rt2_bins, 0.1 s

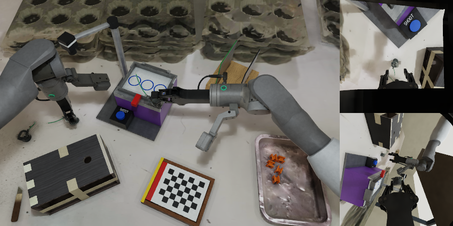R 494 44 209, 17 96 -20, -30 25 92, 28. L 527 317 97, 17 13 -98, -91 -36 -21, 55. Camera 125 21 752, 51 -1 -86, -3 -100 0

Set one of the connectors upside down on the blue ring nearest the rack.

0 135 128 129 113 108 136 214 123 147 124 149 136 116 56
